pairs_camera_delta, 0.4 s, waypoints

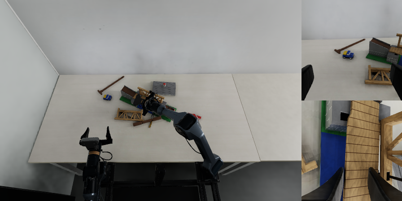R -28 18 1177, -15 -5 99, 40 -92 1, 32. L -286 160 920, -7 -76 64, 100 -3 8, 100. Camera 1070, -1 -53 -85

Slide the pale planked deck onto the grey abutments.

R: position x=+6 y=-6 z=+5 rotation rx=-0.5 ry=+0.9 rz=+0.0 grip=-1 | L: position x=+0 y=+0 z=+0
